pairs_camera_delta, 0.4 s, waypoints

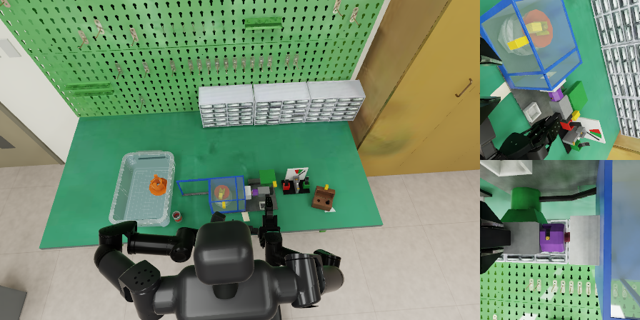R 147 210 1431, 1 -85 52, -2 -52 -85, 20. L -56 277 1252, 36 -32 88, 90 36 -23, 33. Camera 1425, -1 -53 -85

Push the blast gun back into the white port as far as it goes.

R: position x=-18 y=+0 z=-1 rotation rx=-0.1 ry=-1.2 rz=-1.0 grip=-16 | L: position x=+0 y=+0 z=+0 grip=+1
